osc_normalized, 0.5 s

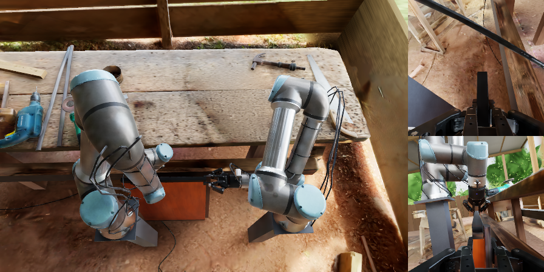R 197 -14 -122, 3 100 3, 99 -3 -16, 29. L 202 337 -105, -12 58 -80, 99 -2 -16, 20. Camera -194 25 1074, 47 -3 -88, -4 -100 1

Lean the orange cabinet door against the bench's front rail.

[-0.001, 0.000, -0.027, 0.000, 0.000, 0.000, 1.00, -0.001, 0.000, -0.032, 0.000, 0.000, 0.000, 1.00]
